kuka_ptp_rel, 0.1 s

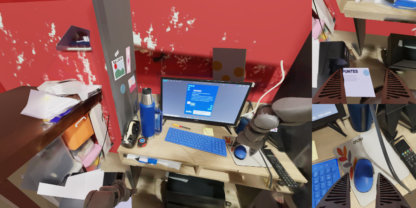R joints 65 -65 -152 -96 153 -10 -41, 530 -461 40, 26 -19 -95, -58 -82 0, 79. L joints 68 0 1 -101 1 55 0, 421 219 -203, 47 -1 -88, -2 -100 0, 119. Base. Camera 48 25 657, 85 1 -53, 1 -100 -1

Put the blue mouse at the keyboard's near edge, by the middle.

R: PTP_REL {A1 -0.81, A2 0.85, A3 0.54, A4 2.10, A5 1.17, A6 -1.65, A7 0.59}
R: GRIP(79.7)
